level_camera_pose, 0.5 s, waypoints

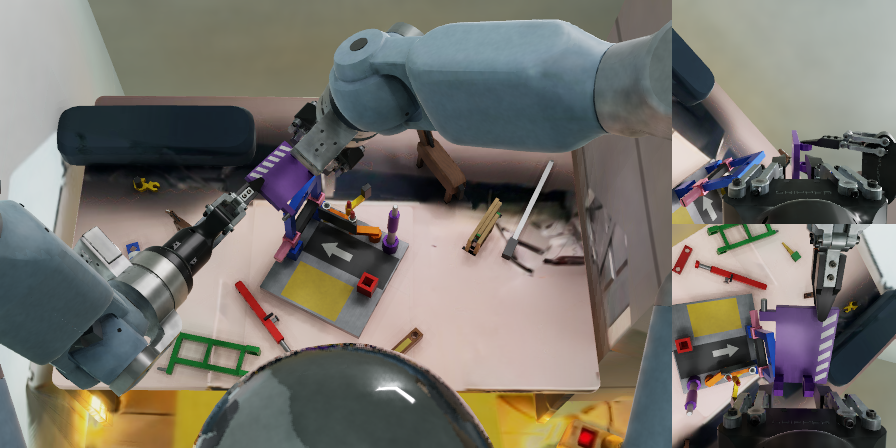R -35 970 564, -26 93 26, -73 -36 58, 42. L -103 948 507, 47 38 79, 51 -85 10, 23. Camera 1215, 0 90 43, 100 0 0
R491743391474593526427464558042 L474737377547538579551415510023

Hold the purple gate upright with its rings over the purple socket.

R491743391474593526427463558000 L475738378548538579551415510000
